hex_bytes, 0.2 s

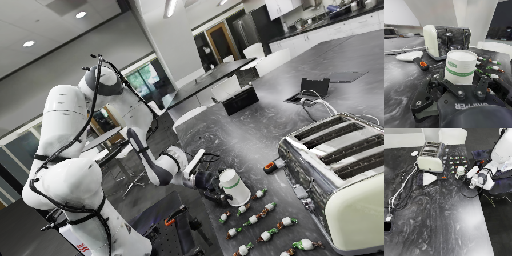R -65 463 549, 80 21 -56, -57 0 -82, 88. Camera 512, -17 31 93, 88 47 0

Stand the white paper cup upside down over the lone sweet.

80D80270A800800800006
